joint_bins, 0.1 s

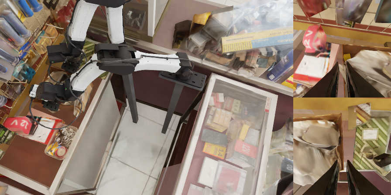R joints -48 85 28 -15 15 38, 137 -364 161, 1 -38 -92, -100 -3 1, 22. L joints -56 154 110 1 16 14, 330 -414 133, 18 -74 -65, -97 -23 1, 19. Camera 494 158 1049, -36 -14 -92, -36 93 0

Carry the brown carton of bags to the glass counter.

123 139 128 141 126 121 57 127 137 142 123 127 126 47
